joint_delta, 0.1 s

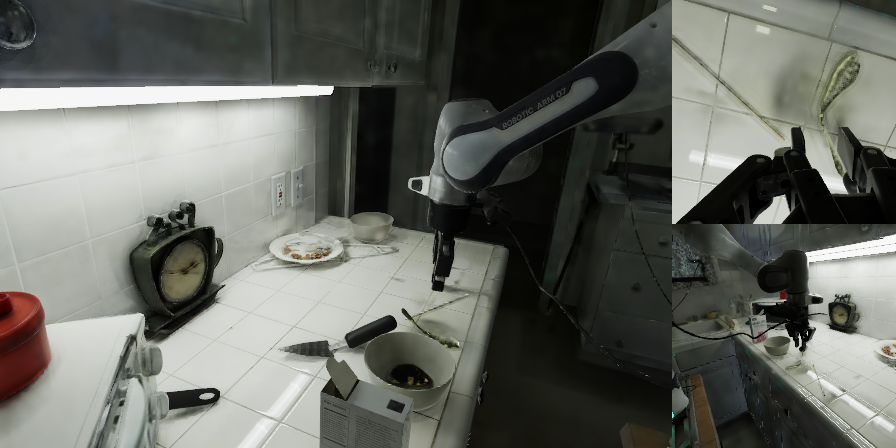R joints -11 5 -11 -122 3 129 -40, 520 -208 112, 3 2 -100, -28 96 1, 31. Camera 382 536 492, 42 -84 -34, -89 -45 2

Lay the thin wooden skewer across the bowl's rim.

R476543496549489482340501
